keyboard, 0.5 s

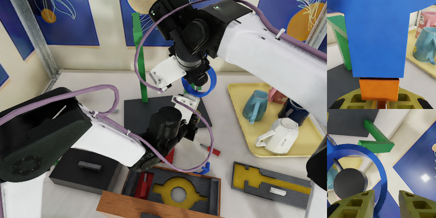R 63 312 471, 9 68 73, -56 -57 60, 23. L 88 474 452, 54 19 82, 83 0 -55, 8. Camera 606, -1 71 70, 100 1 0

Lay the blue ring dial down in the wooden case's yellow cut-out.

R> d1 f5 w3 x1 L> x8
